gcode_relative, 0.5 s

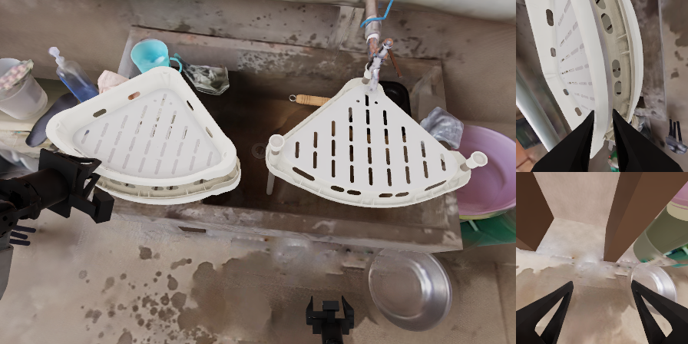R 602 -284 -346, 78 -7 -62, 3 -99 16, 89. L 829 256 126, 61 -22 -76, -69 32 -65, 28. Base. Camera 622 -53 677, 36 0 -93, 3 -100 2

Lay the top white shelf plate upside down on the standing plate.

T2 G91 G1 X1.8 Y-2.8 Z-4.1 A-0.1 B0.3 C0.0 S29.9
